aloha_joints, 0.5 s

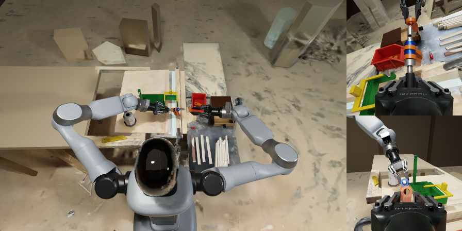R joints -138 -16 84 95 79 11 -55, 473 -186 201, 24 94 -25, 97 -25 1, 28. L joints 128 52 -71 -99 -70 -8 24, 514 -37 137, 19 -78 -59, -93 6 -37, 20. Camera -161 -40 1215, 51 -2 -86, -2 -100 2
[2.230, 0.911, -1.242, -1.723, -1.215, -0.144, 0.421, 0.20, -2.404, -0.272, 1.468, 1.656, 1.385, 0.195, -0.967, 0.28]

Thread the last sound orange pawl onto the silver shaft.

[2.230, 0.911, -1.242, -1.723, -1.215, -0.144, 0.421, 0.00, -2.444, -0.268, 1.477, 1.702, 1.467, 0.262, -0.918, 0.12]
